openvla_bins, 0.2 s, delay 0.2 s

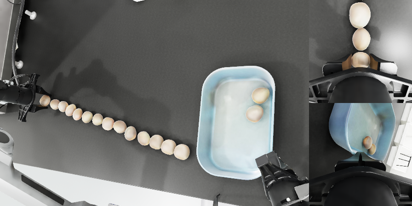R 231 110 579, 4 -55 83, -63 -66 -41, 0. L -387 -8 1049, 44 15 88, -29 96 -1, 39. Camera 693, -52 -23 -83

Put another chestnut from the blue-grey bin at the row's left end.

128 128 128 128 128 128 0 131 129 132 126 130 128 52
